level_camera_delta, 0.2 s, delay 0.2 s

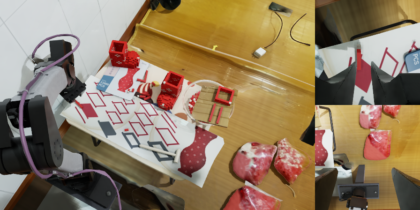R 362 488 155, 24 86 45, 89 0 -46, 87. L -278 752 409, -28 90 32, 67 -6 74, 23. Camera 800, 1 89 45, 100 -1 0

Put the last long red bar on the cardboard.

R500500500500500500500 L501503499500501498501
